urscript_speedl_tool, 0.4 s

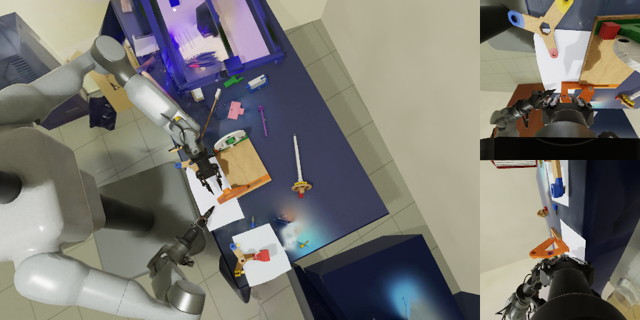R -107 1310 137, 57 25 78, -35 94 -5, 0. L -88 1256 197, 33 71 -62, 89 0 46, 35. Camera 1344, 0 97 25, 100 0 0

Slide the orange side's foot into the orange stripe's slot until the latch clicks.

speedl(in_tool([0.003, 0.003, 0.026, 0.01, 0.00, -0.02]), a=5) # right
rq_move(255) # right
speedl(in_tool([0.000, 0.000, 0.000, 0.00, 0.00, 0.00]), a=5) # left
rq_move(158) # left
